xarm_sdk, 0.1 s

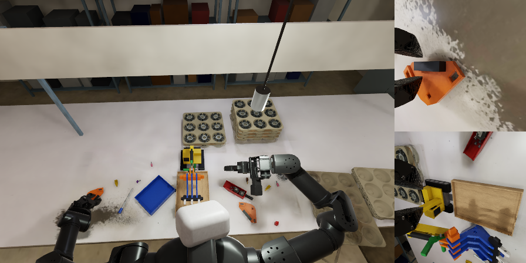R 452 -176 318, 39 49 -78, -19 87 46, 30. L 444 649 26, 58 3 -81, 45 82 35, 32. Camera -57 16 1258, 64 -3 -77, -5 -100 0
right.set_servo_cartesian([451.8, -175.8, 317.8, 149.6, 25.7, 178.0])
right.set_gripper_position(276)
left.set_servo_cartesian([443.8, 649.1, 26.1, 156.4, 27.8, 139.5])
left.set_gripper_position(292)

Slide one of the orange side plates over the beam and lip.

right.set_servo_cartesian([451.9, -175.7, 317.9, 149.6, 25.7, 178.0])
right.set_gripper_position(283)
left.set_servo_cartesian([444.8, 648.1, 22.0, 156.6, 27.9, 139.7])
left.set_gripper_position(280)
